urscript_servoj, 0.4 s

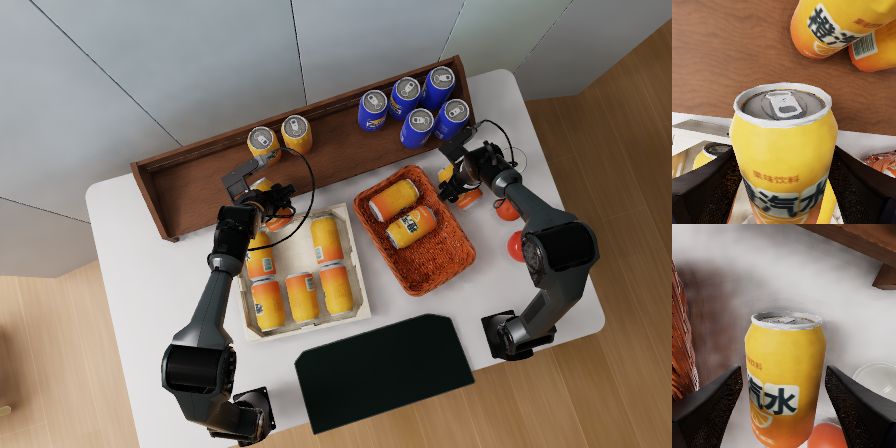R joints 1 115 -67 -8 45 -15, 360 -327 44, 3 -4 -100, 35 -93 4, 77. L joints -21 113 -81 2 44 -40, 423 132 132, 25 -19 -95, 21 -95 24, 65. Camera 187 45 1152, 14 -4 -99, -28 -96 0
servoj([0.0156, 2.0049, -1.1670, -0.1378, 0.7767, -0.2663]) # right
rq_move(58) # right
servoj([-0.3732, 1.9722, -1.4055, 0.0358, 0.7750, -0.6984]) # left
rq_move(88) # left

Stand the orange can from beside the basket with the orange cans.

servoj([0.0026, 2.0299, -1.1403, -0.1206, 0.7137, -0.2641]) # right
rq_move(160) # right
servoj([-0.1857, 1.9803, -1.2561, 0.3366, 0.0365, -0.7194]) # left
rq_move(193) # left
